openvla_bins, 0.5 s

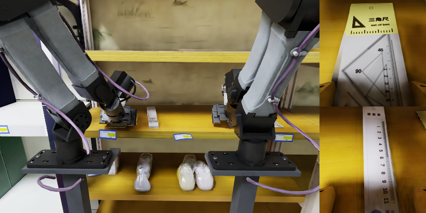R 269 48 716, 20 34 92, 98 -6 -19, 79. L -149 52 705, -3 35 94, 100 5 1, 73. Camera 282, 0 -95 -31

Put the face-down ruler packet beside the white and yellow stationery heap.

126 124 125 128 130 132 219 128 128 128 128 128 128 186
